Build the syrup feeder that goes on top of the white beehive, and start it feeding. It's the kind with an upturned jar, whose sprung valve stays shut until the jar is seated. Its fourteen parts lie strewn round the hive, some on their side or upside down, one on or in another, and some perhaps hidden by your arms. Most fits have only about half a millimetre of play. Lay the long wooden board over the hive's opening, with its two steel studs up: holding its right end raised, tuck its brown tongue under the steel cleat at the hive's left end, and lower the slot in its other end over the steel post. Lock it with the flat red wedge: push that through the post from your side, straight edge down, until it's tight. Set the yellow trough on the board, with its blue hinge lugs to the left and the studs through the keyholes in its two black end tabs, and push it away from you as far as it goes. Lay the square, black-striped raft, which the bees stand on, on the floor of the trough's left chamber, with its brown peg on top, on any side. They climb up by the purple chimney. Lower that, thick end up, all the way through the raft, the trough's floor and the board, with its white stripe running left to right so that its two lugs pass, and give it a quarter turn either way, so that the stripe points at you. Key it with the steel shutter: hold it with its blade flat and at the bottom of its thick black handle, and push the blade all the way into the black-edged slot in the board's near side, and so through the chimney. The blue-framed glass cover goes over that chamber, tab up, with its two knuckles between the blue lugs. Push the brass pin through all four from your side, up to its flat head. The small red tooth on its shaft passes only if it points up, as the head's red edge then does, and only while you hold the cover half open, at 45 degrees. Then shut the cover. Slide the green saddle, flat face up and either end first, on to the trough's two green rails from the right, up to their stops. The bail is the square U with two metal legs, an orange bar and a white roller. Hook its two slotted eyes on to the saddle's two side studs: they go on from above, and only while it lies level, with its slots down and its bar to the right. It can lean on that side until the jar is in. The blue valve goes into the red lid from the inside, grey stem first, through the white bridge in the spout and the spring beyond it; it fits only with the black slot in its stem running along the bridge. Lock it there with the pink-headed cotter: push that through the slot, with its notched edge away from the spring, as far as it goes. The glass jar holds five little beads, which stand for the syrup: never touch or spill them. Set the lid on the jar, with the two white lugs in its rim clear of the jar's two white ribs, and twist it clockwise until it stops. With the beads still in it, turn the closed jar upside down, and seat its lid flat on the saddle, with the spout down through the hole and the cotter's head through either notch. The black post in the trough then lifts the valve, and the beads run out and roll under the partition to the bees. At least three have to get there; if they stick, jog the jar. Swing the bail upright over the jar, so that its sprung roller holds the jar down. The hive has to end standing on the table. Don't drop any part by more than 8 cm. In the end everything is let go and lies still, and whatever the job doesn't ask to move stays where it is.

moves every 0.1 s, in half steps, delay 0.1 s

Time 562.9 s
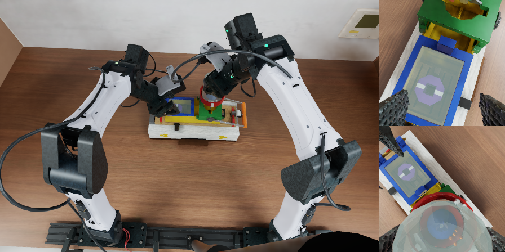C563 R522645360464587533567499575063 L494668357564576512529490405060

R502506500
R502508498
R500510498
R500512498
R502516496
R502518494
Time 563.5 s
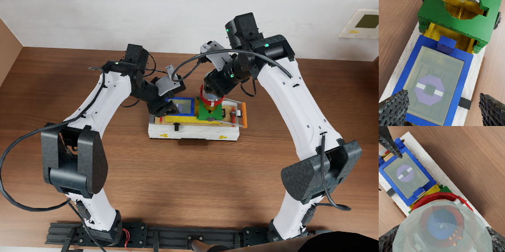C563 R522645361464587534567499574063 L494668357564576512529490405060

R502516494
R502512494
R502508494
R504510494
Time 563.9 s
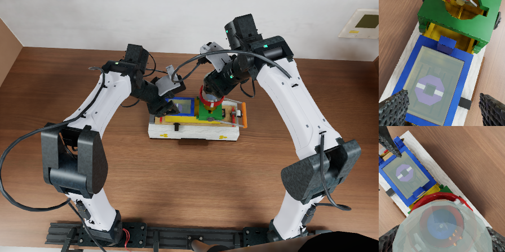C563 R522646361464587533567499575063 L494668357564576512529490405060

R502510494
R504504494
R502496494
R502496496
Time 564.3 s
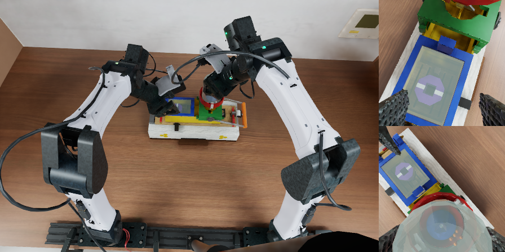C563 R522648361464587533566500575063 L494668357564576512529490405060

R502496496
R502496496
R502496498
R502492500
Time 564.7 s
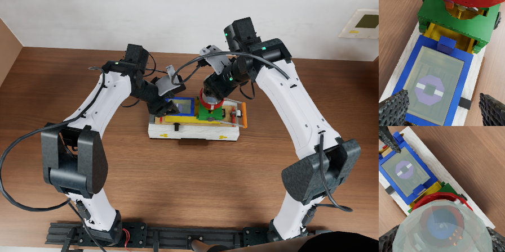C563 R522649360464588532566500575063 L494668357564576512529490405060

R502490500
R500492500
R500494500
R500496502
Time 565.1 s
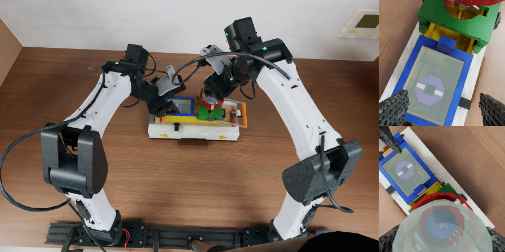C563 R522648360464588532566500575063 L494668357564576512529490405060

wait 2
R500502500
R498504500
R498508500
R496514498
R496518496
R496518496
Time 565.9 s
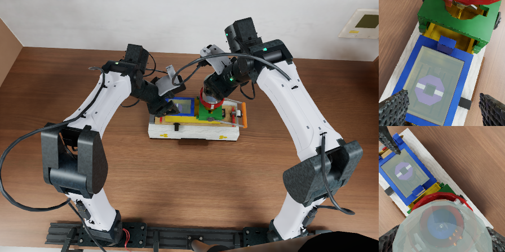C563 R522648360464587534567499575063 L494668357564576512529490405060

R496518496
R496516496
R498516496
R498516498
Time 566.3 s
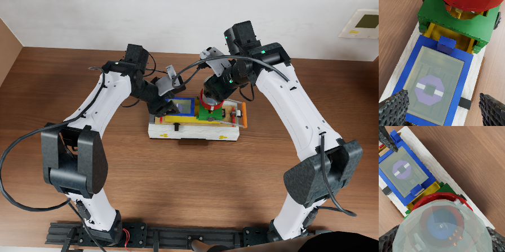C563 R522650360464587534567499575063 L494668357564576512529490405060

R498516498
R498516498
R498516496
R496516496
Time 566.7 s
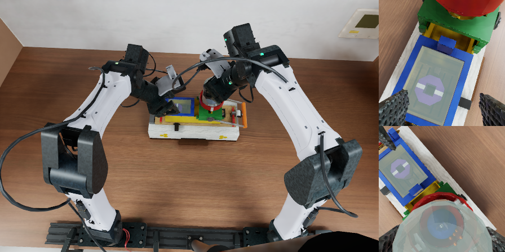C563 R522652360464587533567499575063 L494668357564576512529490405060

R498512496
R498510496
R496508496
R496508498
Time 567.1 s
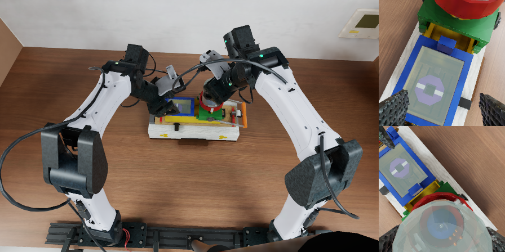C563 R522653360464587534567499574063 L494668357564576512529490405060

R496506498
R496506498
R496506498
R496506498
R498504498
R498502498
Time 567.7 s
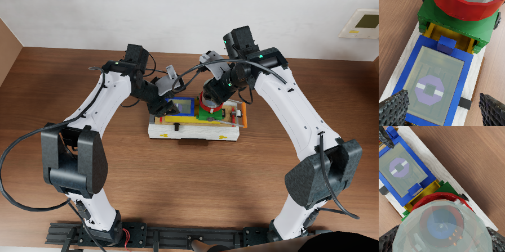C563 R522654360464587533567499574063 L494668357564576512529490405060

hold
hold
R496504498
R496506500
R496508500
